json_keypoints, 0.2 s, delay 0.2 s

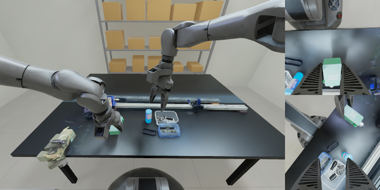R 387 -54 198, -11 14 -98, 81 59 -1, 82. L 305 177 91, 37 -2 -93, 5 100 0, 58. Base. Camera -119 26 596, 84 0 -55, 0 -100 0
{"right": {"points": [400.2, -70.2, 315.7, 345.7, -84.0, 198.0, 428.0, -23.5, 197.1]}, "left": {"points": [260.4, 179.7, 202.5, 306.4, 216.7, 90.8, 302.9, 138.3, 91.0]}, "base": [0.0, 0.0, 0.000]}

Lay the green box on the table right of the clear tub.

{"right": {"points": [399.8, -71.1, 313.4, 343.9, -85.2, 196.0, 427.7, -24.0, 194.7]}, "left": {"points": [295.2, 100.3, 241.1, 342.5, 89.3, 129.8, 322.1, 58.0, 130.5]}, "base": [-0.3, 0.3, -0.001]}
